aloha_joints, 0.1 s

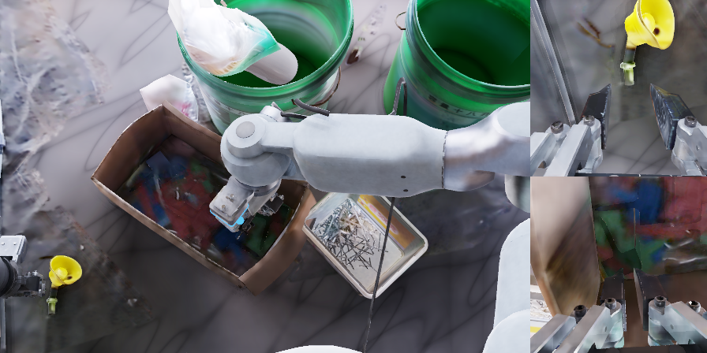R joints -6 58 -63 91 -22 -24 -69, 383 -80 147, 0 1 -100, 77 64 1, 10. L joints -27 -41 125 -93 -123 20 -16, 337 350 103, 0 0 -100, -21 -98 0, 32. Camera 103 -26 1188, 31 -7 -95, -24 -97 0
[-0.478, -0.723, 2.174, -1.615, -2.151, 0.342, -0.279, 0.32, -0.103, 1.020, -1.098, 1.593, -0.388, -0.427, -1.206, 0.10]

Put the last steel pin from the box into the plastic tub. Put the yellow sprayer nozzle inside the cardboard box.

[-0.478, -0.723, 2.174, -1.615, -2.151, 0.342, -0.279, 0.31, -0.144, 1.073, -1.112, 1.494, -0.397, -0.403, -1.158, 0.10]
